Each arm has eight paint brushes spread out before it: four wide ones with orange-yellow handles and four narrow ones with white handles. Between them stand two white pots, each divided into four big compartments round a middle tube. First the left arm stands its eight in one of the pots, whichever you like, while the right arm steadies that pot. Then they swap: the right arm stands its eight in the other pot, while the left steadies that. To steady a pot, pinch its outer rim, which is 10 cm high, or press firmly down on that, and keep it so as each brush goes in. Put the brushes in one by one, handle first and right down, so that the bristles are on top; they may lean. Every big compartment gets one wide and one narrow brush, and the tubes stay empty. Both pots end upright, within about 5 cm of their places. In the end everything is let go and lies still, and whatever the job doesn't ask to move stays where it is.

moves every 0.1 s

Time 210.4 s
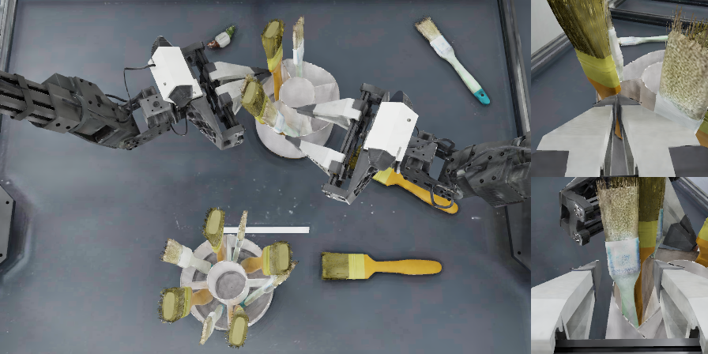C573 R509670319411522539536486592035 L500678340590512542542499409000

R513497494499499499500 L491527493497501509500
R526495488498498497500 L491527493497501509500
R530492485493496491500 L491527493497501509500
R528493484489493486500 L491527493497501509500
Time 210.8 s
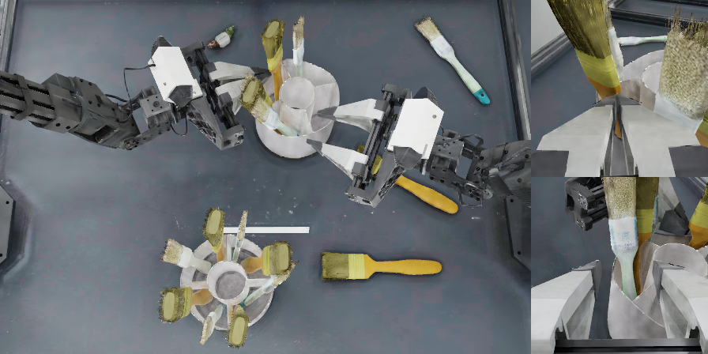C573 R517667316411529535533489594035 L500678340590512542542499409000

R524499480487492483500 L491527493497501509500
R522506480487492481500 L491527493497501509500
R518513474486492481523 L491527494497501509500
R515516472487492481523 L491527494497501509500
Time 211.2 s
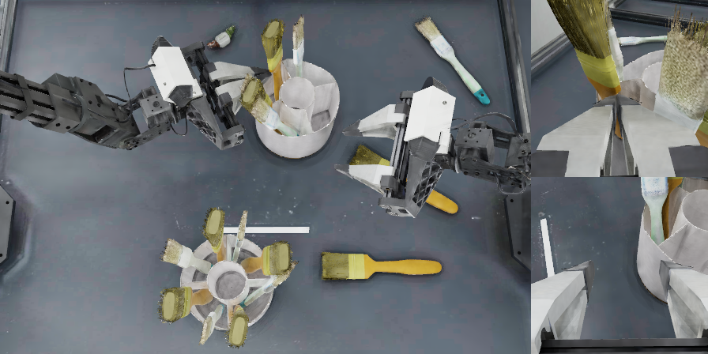C573 R525669308418554520523498597050 L500678340590512542542499409000

R511517469488492481513 L491527493497501509500
R508515468488491482500 L491527493497501509500
R504510475493495487500 L491527493497501509500
R505510474496495485500 L491527493497501509500
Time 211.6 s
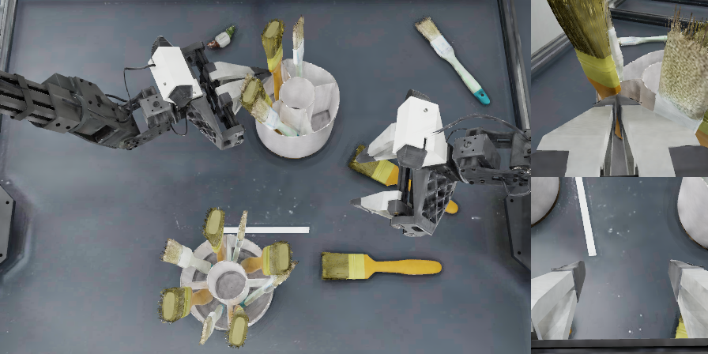C573 R530674300428569507518509598058 L500678340590512542542499409000

R507514470498493482500 L491527493497501509500
R508517466499490479500 L491527493497501509500
R509520465498490478500 L491527493497501509500
R510521464500491477500 L491527493497501509500
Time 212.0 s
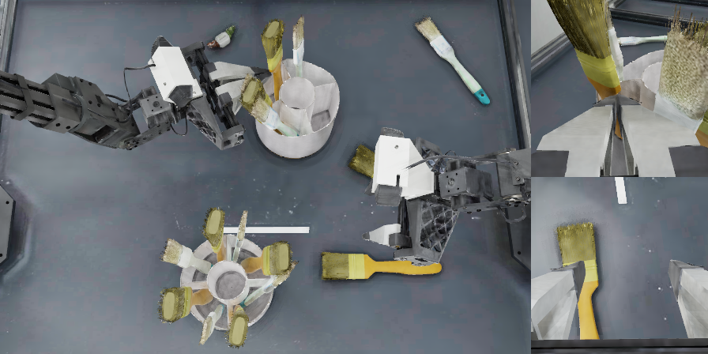C573 R535681288449586499511508599058 L500678340590512542542499409000

R510521463501492477500 L491527493497501509500
R506513475502494485500 L491527493497501509500
R503513480503494488500 L491527493497501509500
R501515482504495489500 L491527493497501509500
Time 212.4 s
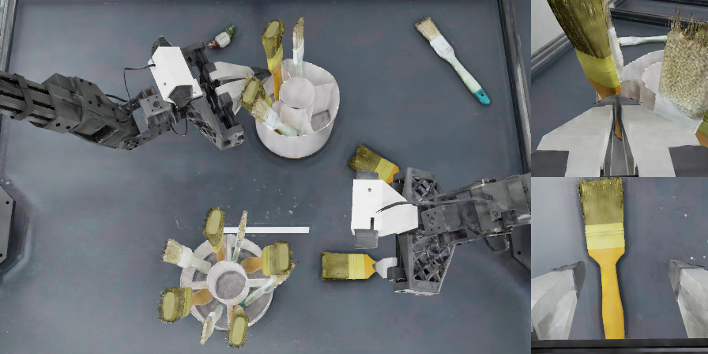C573 R539686280467594498506504600058 L500678340590512542542499409000

R501517479504494489500 L491527493497501509500
R500512483503495492500 L491527494497501509500
R496511490502497495500 L491527493497501509500
R492510494501498498500 L491527493497501509500
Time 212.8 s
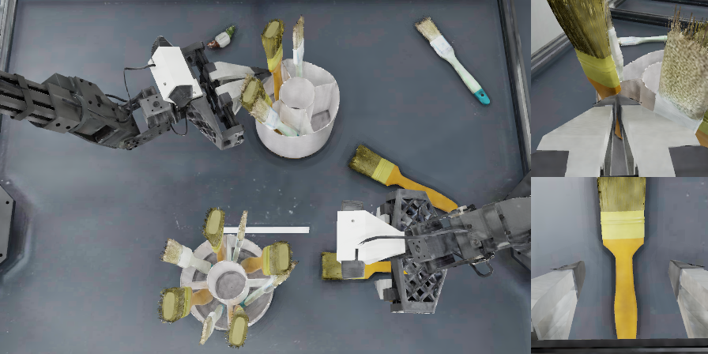C573 R540691276476597500502500600058 L500678340590512542542499409000

R492511496 L491527493497501509500
R492509495 L491527493497501509500
R493509495 L491527493497501509500
R493508495500499499500 L491527494497501509500
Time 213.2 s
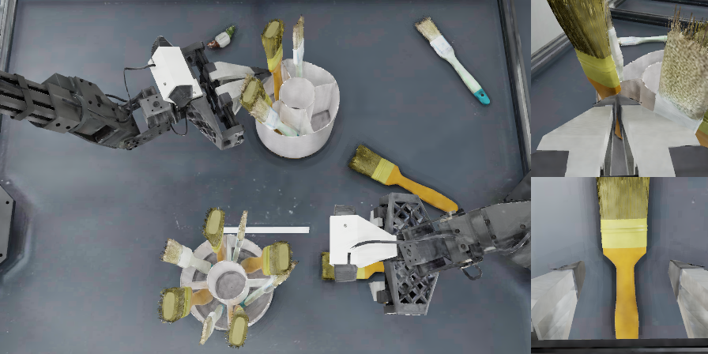C573 R538694275476597500501500600058 L500678340590512542542499409000

R492508496 L491527493497501509500
R493507496 L491527493497501509500
R494504496 L491527493497501509500
R495501497 L491527493497501509500
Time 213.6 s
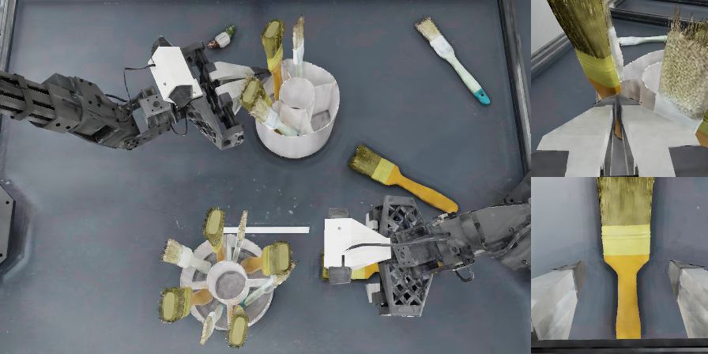C573 R537696275477597500501500600058 L500678340590512542542499409000

R496501497 L491527493497501509500
R496501497 L491527493497501509500
R496501497 L491527493497501509500
R497500497 L491527494497501509500
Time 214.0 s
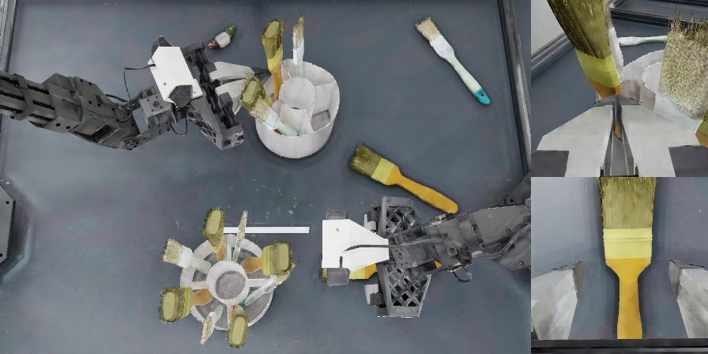C573 R537697275477597500501500600058 L500678340590512542542499409000

R498499498 L491527493497501509500
L491527493497501509500
L491527493497501509500
L491527493497501509500
R497508502 L491527493497501509500
R493516503 L491527493497501509500
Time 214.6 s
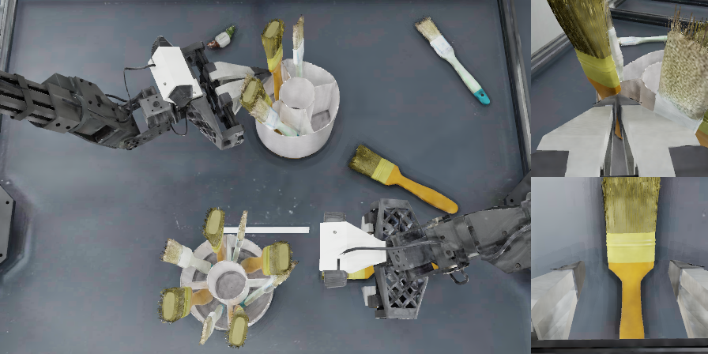C573 R536697274477597500500500600058 L500678340590512542542499409000

R492518503 L491527493497501509500
R493516504 L491527493497501509500
R495511504 L491527493497501509500
R496508503 L491527493497501509500
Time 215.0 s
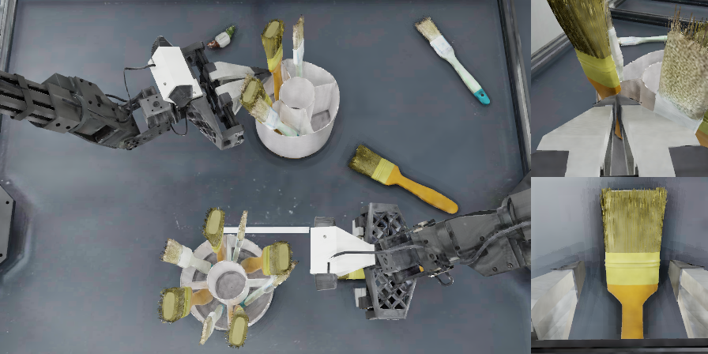C573 R534703274477597500499500600058 L500678340590512542542499409000

R497504503501501500460 L491527493497501509500
R499502503500501500460 L491527493497501509500
R500500503500501500460 L491527493497501509500
R499500503500501500464 L491527493497501509500
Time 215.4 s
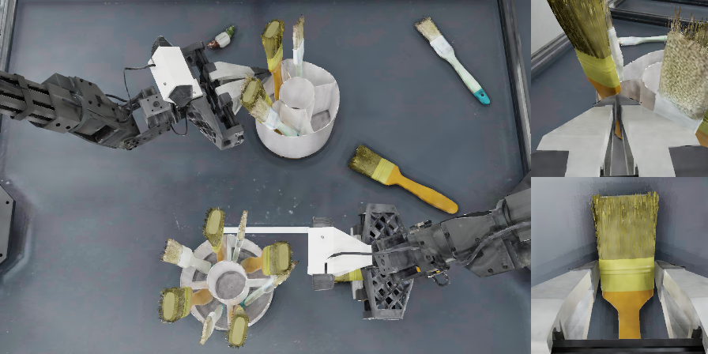C573 R533704274477597500500500600037 L500678340590512542542499409000

R500500503500500500464 L491527494497501509500
R500500503500501500464 L491527493497501509500
R509480507499502506490 L491527493497501509500
R517460511498503512490 L491527493497501509500
R515455521497507517490 L491527493497501509500
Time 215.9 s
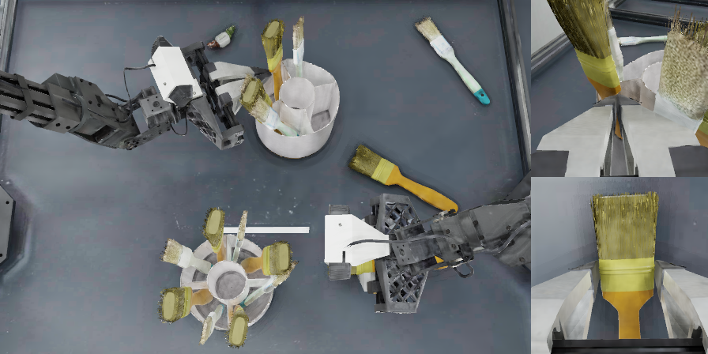C573 R535695277468595499502502600037 L500678340590512542542499409000

R509461530497510519490 L491527494497501509500
R504468536497513519490 L491527493497501509500
R503471537498514518490 L491527493497501509500
R502472536499513518490 L491527493497501509500
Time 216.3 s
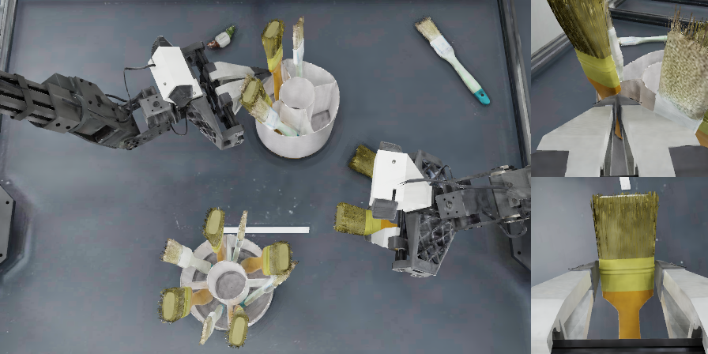C573 R536682289447585503516507598037 L500678340590512542542499409000

R502473536499513518490 L491527493497501509500
R501473536500513519490 L491527493497501509500
R500473537500513519490 L491527493497501509500
R500473536502512518490 L491527493497501509500
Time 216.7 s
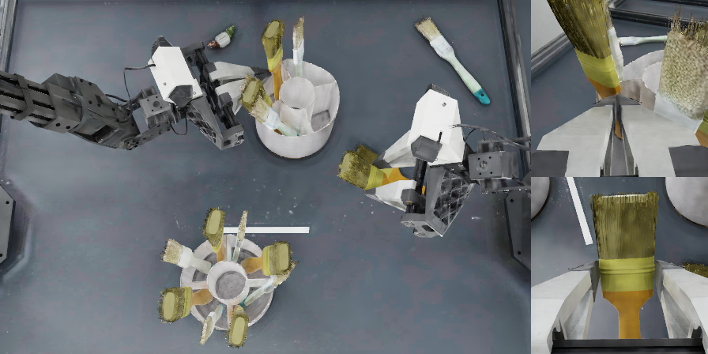C573 R535671302429570512530513595037 L500678340590512542542499409000

R500473537502513518490 L491527493497501509500
R500472537503512519490 L491527494497501509500
R500472537505511519490 L491527493497501509500
R500472537505512519490 L491527493497501509500
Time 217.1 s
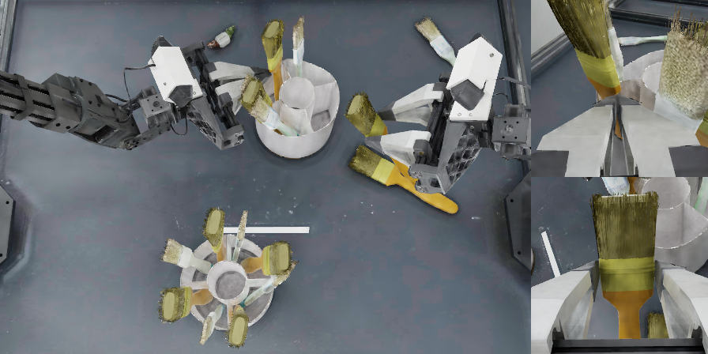C573 R534660316417550526539517591037 L500678340590512542542499409000

R500472537505512519490 L491527493497501509500
R500471539505512519490 L491527493497501509500
R499470540506511519490 L491527493497501509500
R495473540508509519490 L491527493497501509500
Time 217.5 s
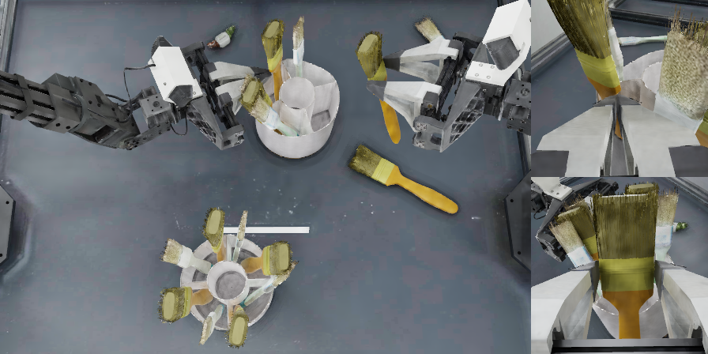C573 R533650328413530539546520587037 L500678340590512542542499409000

R490473538510506520490 L491527493497501509500
R482476534511503519490 L491527493497501509500
R478480528510501517490 L491527493497501509500
R479486521509499514490 L491527493497501509500
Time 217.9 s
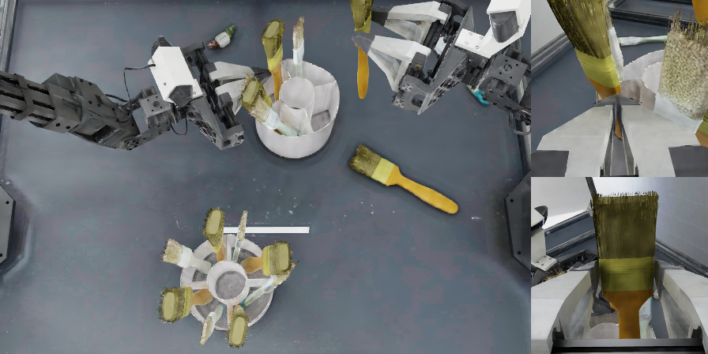C573 R528642340411506546546521586037 L500678340590512542542499409000

R480491514508498510490 L491527493497501509500
R482494511507498508490 L491527493497501509500
R484497508505499506490 L491527493497501509500
R487497506504499505490 L491527493497501509500
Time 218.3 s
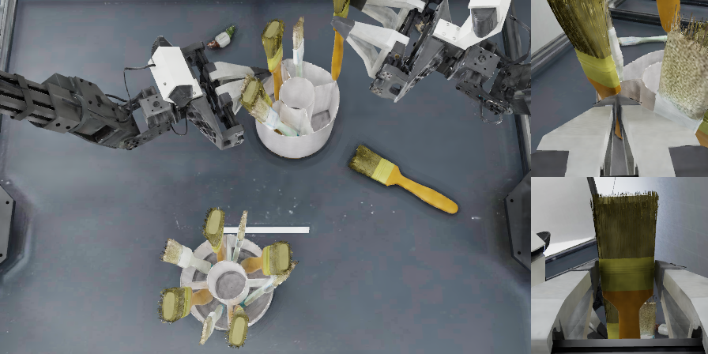C573 R522641345410493544542520589037 L500678340590512542542499409000

R490497505504499505490 L491527494497501509500
R491497504504499504490 L491527493497501509500
R491497504503499504490 L491527493497501509500
R491498504503499503490 L491527493497501509500
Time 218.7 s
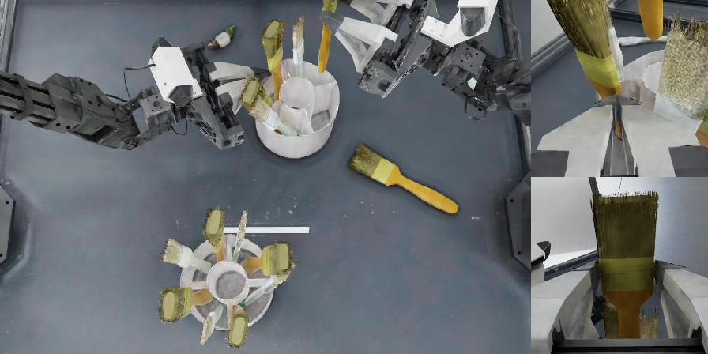C573 R518640346410487542540519590037 L500678340590512542542499409000

R492497504503499503490 L491527493497501509500
R494497502503499502490 L491527494497501509500
R497498501 L491527493497501509500
L491527493497501509500
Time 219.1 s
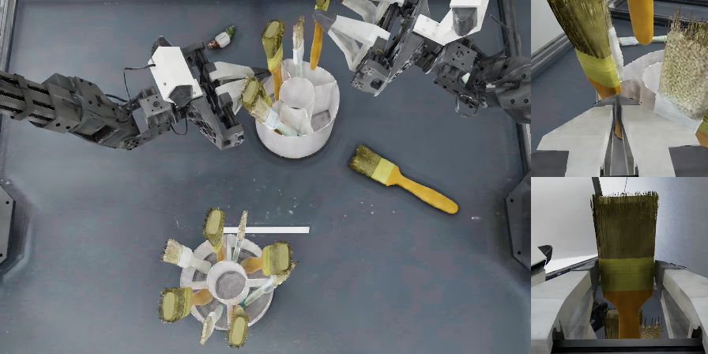C573 R516640347410485541538518591037 L500678340590512542542499409000

L491527493497501509500
R500498500 L491527493497501509500
R500498500 L491527493497501509500
L491527493497501509500
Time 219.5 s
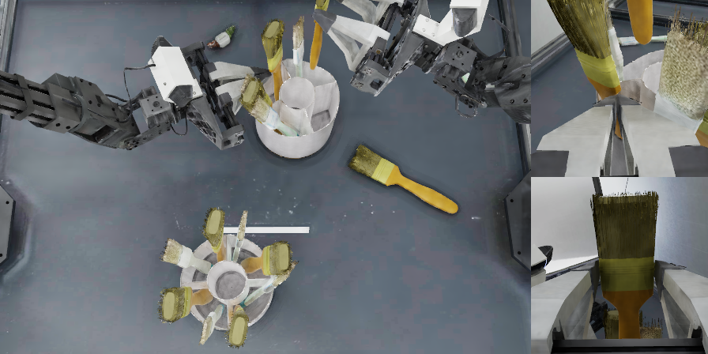C573 R516640347410484541538517591037 L500678340590512542542499409000

L491527493497501509500
L491527494497501509500
L491527493497501509500
R501514499 L491527493497501509500
R502529498 L491527493497501509500
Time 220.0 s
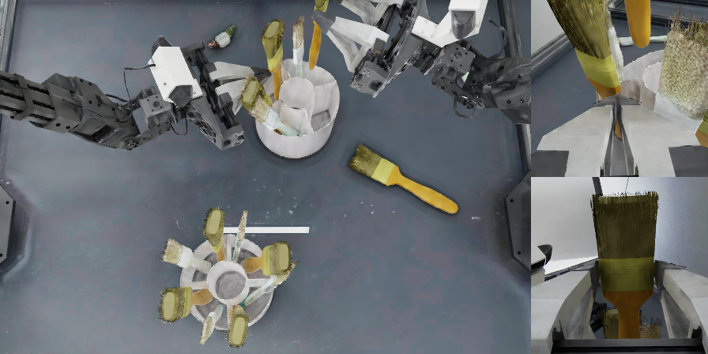C573 R516641347410483541538517591037 L500678340590512542542499409000

R503538496 L491527493497501509500
R505543494 L491527493497501509500
R506542494 L491527493497501509500
R505537493 L491527493497501509500
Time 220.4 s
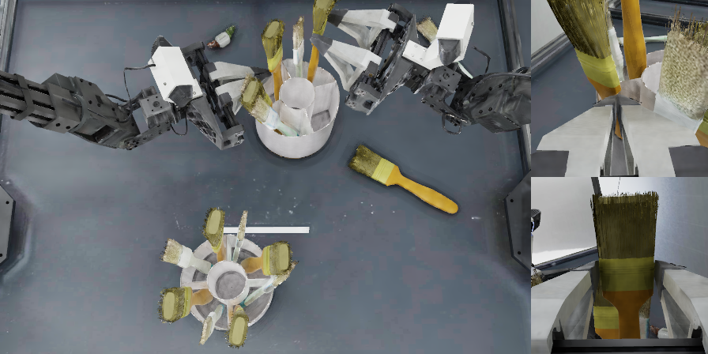C573 R517655347411482541538516591037 L500678340590512542542499409000

R505531493 L491527493497501509500
R504520493 L491527493497501509500
R503517492 L491527493497501509500
R503516493 L491527493497501509500
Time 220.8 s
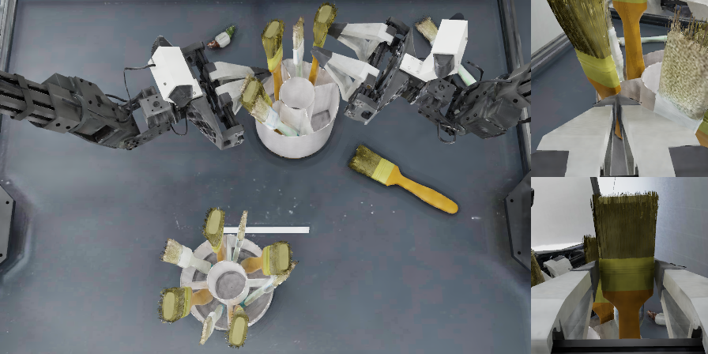C573 R518661346411482542539517591037 L500678340590512542542499409000

R503517492 L491527494497501509500
R502514492 L491527493497501509500
R502512492 L491527493497501509500
R502512493 L491527493497501509500
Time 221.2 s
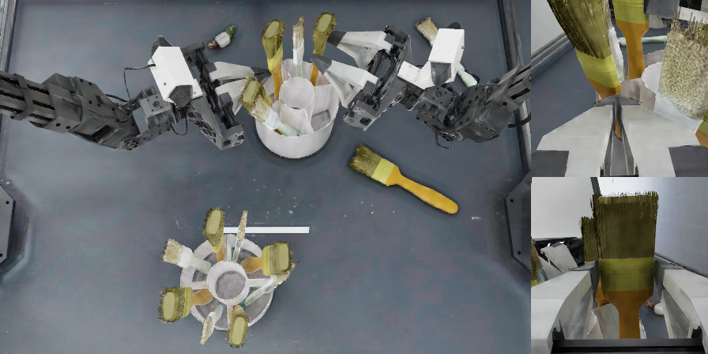C573 R518665346411482542539517591037 L500678340590512542542499409000

R502512493 L491527493497501509500
R502511494 L491527494497501509500
R502507494 L491527493497501509500
R501504494 L491527493497501509500
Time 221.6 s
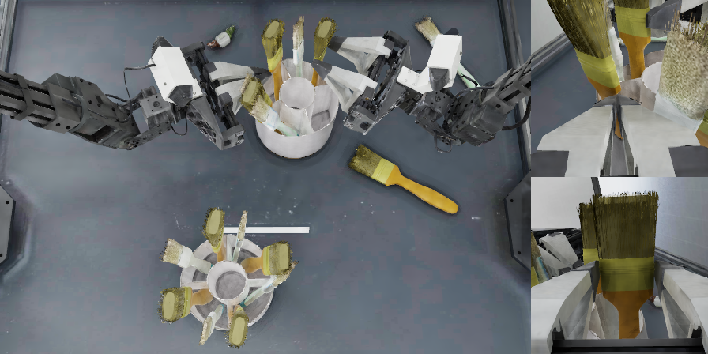C573 R518668345411483542539517591037 L500678340590512542542499409000

R501503495 L491527493497501509500
R501502495 L491527493497501509500
R501502495 L491527493497501509500
R501502495 L491527493497501509500
R501503495 L491527493497501509500
R501502496 L491527493497501509500
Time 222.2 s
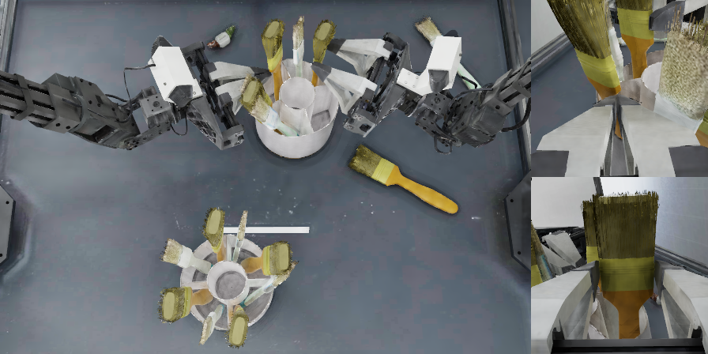C573 R518668344410483541538517591037 L500678340590512542542499409000

R501501498 L491527493497501509500
L491527493497501509500
L491527493497501509500
L491527493497501509500
L491527494497501509500
R500500500500500501514 L491527494497501509500
R500499500500500501511 L491527493497501509500
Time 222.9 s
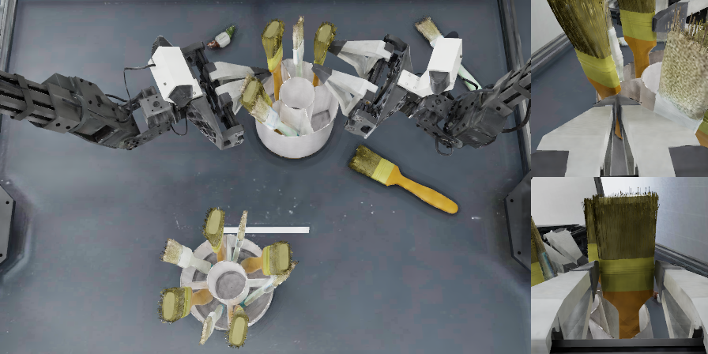C573 R518668344410483541538517591042 L500678340590512542542499409000

R500500500500500500508 L491527493497501509500
L491527493497501509500
L491527493497501509500
L491527493497501509500
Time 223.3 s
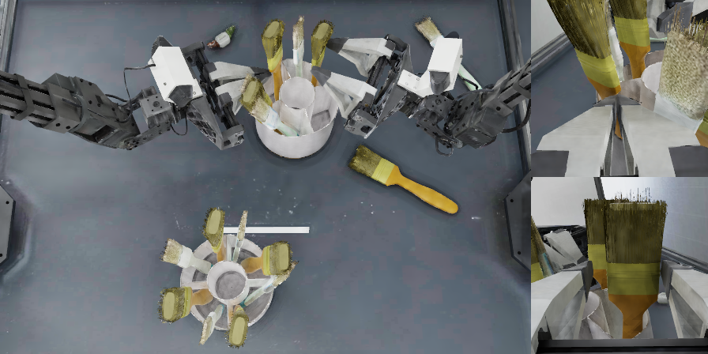C573 R518668344410483541538517591047 L500678340590512542542499409000

R512498494498500498500 L491527493497501509500
R525495488496501496500 L491527493497501509500
R527491489492502491500 L491527493497501509500
R524490491488502487500 L491527494497501509500
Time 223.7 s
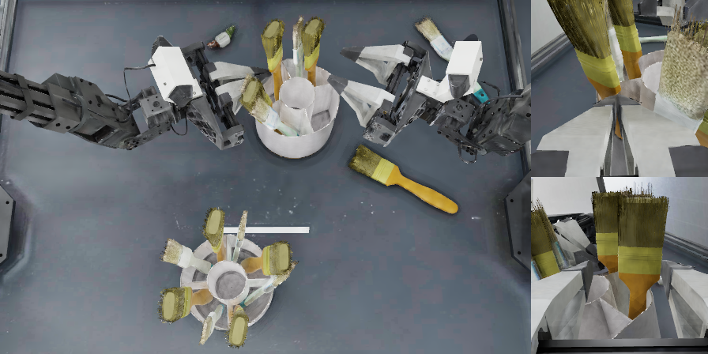C573 R525667340409493542540519590047 L500678340590512542542499409000

R520493493486503483500 L491527493497501509500
R519498493486504482500 L491527493497501509500
R517503491486503481500 L491527493497501509500
R515507487487502480500 L491527493497501509500
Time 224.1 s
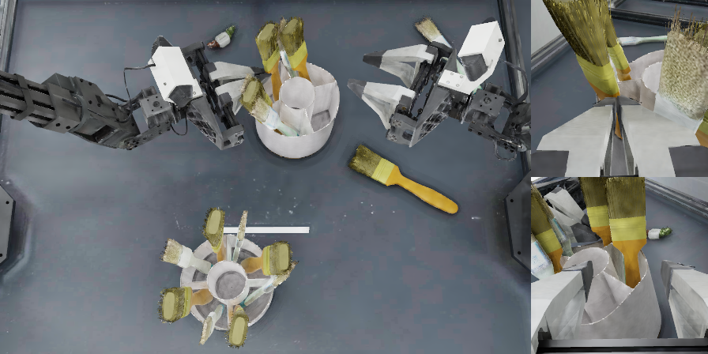C573 R531666337413521544548523585047 L500678340590512542542499409000

R514511486487502479512 L491527493497501509500
R513513484487501479512 L491527494497501509500
R512513484488500479507 L491527494497501509500
R509511485489499480500 L491528493497501509500
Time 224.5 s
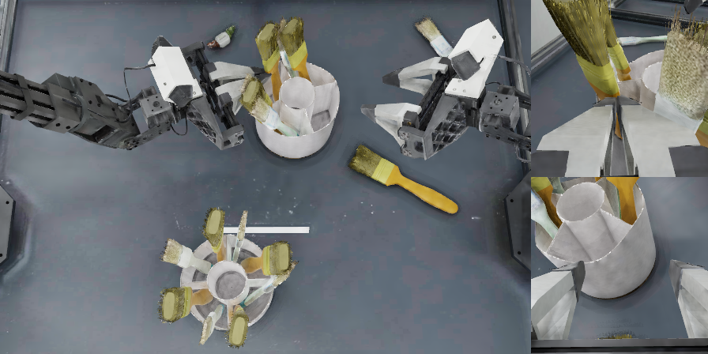C573 R538671330423550539555521581058 L500678340590512542542499409000

R507511485490498480500 L491528493497501509500
R507511485491498480500 L491526493497501508500
R506511484491498480500 L491528493497501509500
R506510484492498480500 L491526493497501508500
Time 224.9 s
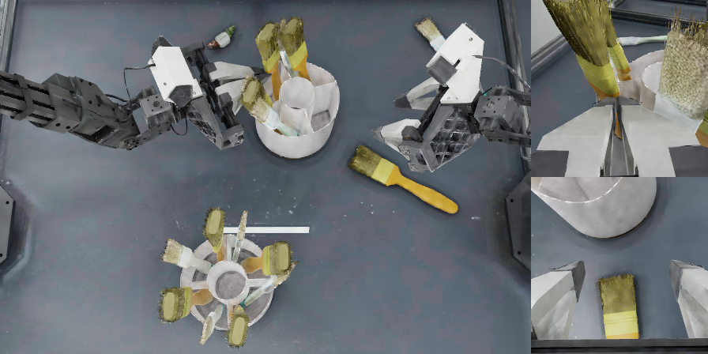C573 R542677324436570530557519580058 L500678340590512542542499409000

R506510485494496479500 L491526493497501508500
R506510486494495479500 L491527493497501509500
R506511485492496479500 L491527493497501509500
R506511484492496479500 L491527493497501509500
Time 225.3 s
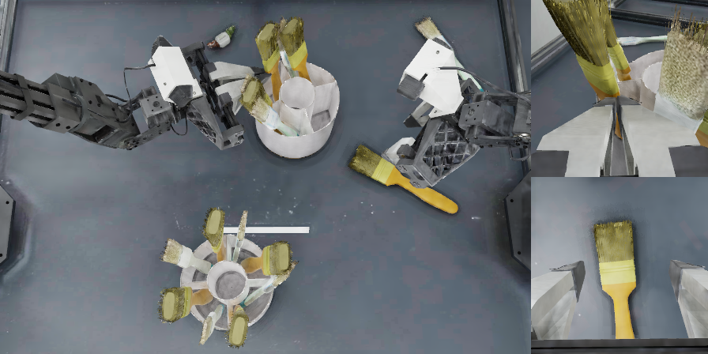C573 R547682317459589519557509582058 L500678340590512542542499409000

R506512484492496479500 L491527493497501509500
R506512484492495479500 L491527493497501509500
R504514485492495480500 L491527493497501509500
R502515487493496482500 L491527493497501509500
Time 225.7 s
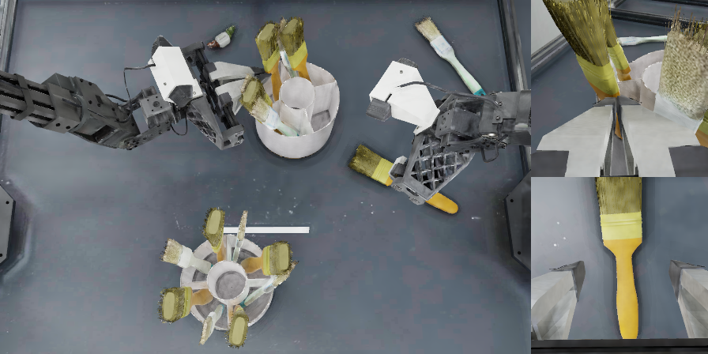C573 R551688311483598508553502585058 L500678340590512542542499409000

R499512491495498487500 L491527493497501509500
R495511497497499492500 L491528493497501509500
R491509501499499497500 L491527493497501509500
R490508503 L491527493497501509500
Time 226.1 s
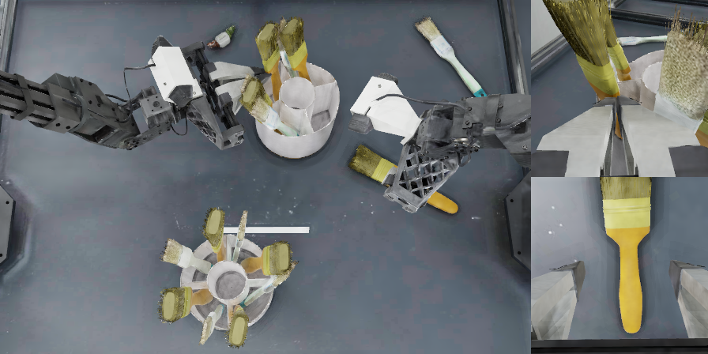C573 R552693309493600505552500586058 L500678340590512542542499409000

R490507503500500500500 L491527493497501509500
R490506503 L491526493497501508500
R490505504500500500500 L491527493497501509500
R490505504 L491526493497501509500
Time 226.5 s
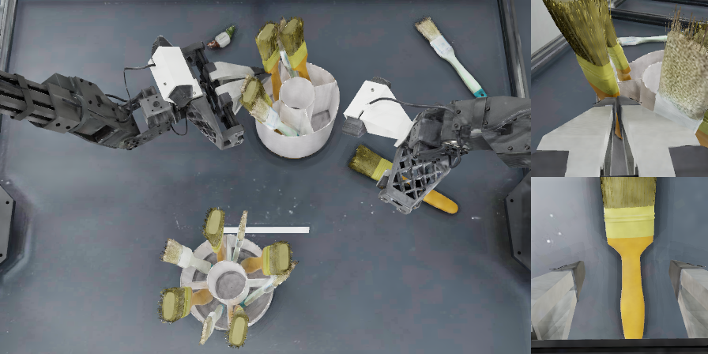C573 R551696309494600504551500586058 L500678340590512542542499409000

R491504504500500500500 L491527493497501509500
R492502503 L491527493497501508500
R493500503 L491527493497501508500
R493499503 L491527493497501509500
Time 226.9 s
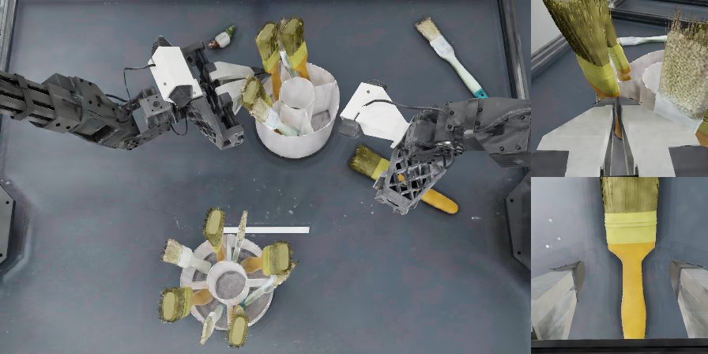C573 R550697309495600504551499586058 L500678340590512542542499409000

R493498503 L491527493497501509500
R493498503 L491527493497501509500
R495498503 L491526494497501508500
R498499502 L491527494497501509500
